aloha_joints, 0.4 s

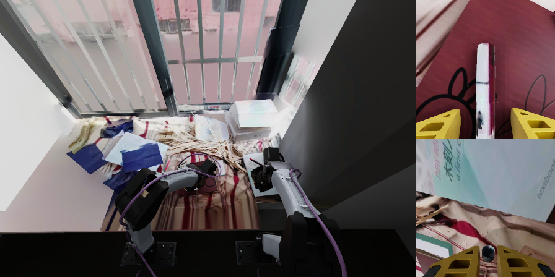R joints -7 77 49 -47 -8 70, 267 -237 93, 27 12 -96, -93 -23 -29, 10. L joints -40 107 59 -36 -29 -77, 306 79 21, 39 30 -87, 63 -78 1, 38. Camera -54 -26 821, 63 1 -78, -1 -100 -2
[-0.696, 1.862, 1.035, -0.622, -0.511, -1.347, 0.41, -0.120, 1.346, 0.862, -0.827, -0.147, 1.223, 0.10]

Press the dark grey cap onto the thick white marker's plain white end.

[-0.700, 1.878, 1.021, -0.595, -0.531, -1.350, 0.41, -0.120, 1.346, 0.862, -0.827, -0.148, 1.223, 0.03]
